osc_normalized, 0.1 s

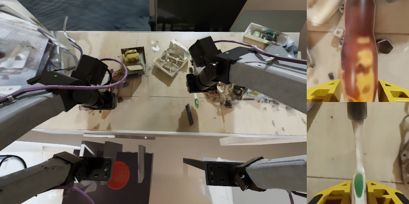R 323 -142 60, 25 2 -97, 8 -100 0, 12. L 245 211 66, 24 1 -97, 2 -100 0, 35. Camera 67 11 548, 36 3 -93, 3 -100 -2

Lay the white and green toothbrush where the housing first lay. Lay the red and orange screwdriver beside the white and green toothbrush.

[0.000, 0.000, 0.000, 0.000, 0.000, 0.000, 1.00, 0.003, 0.003, 0.003, -0.004, 0.002, 0.000, 1.00]
